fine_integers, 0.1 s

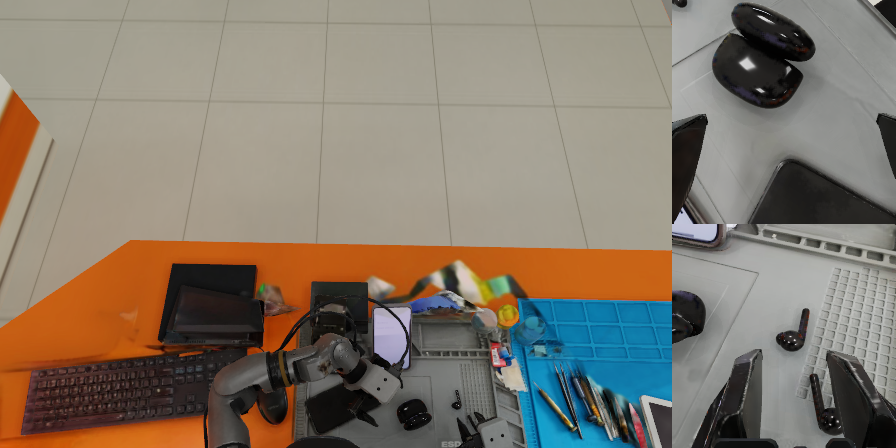R 157 -253 48, 77 28 -58, 33 -94 -2, 32. L 183 -96 54, -40 -59 -70, -82 57 -1, 82. Camera 30 -11 1066, 47 2 -88, 3 -100 -1
15678,-25311,4816,-26108,-4334,-13503,3212,18334,-9618,5376,11109,-21191,4774,8180

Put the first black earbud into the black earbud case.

15550,-25199,4467,-26215,-4163,-13589,3123,18482,-10800,5281,10086,-21853,4282,8180
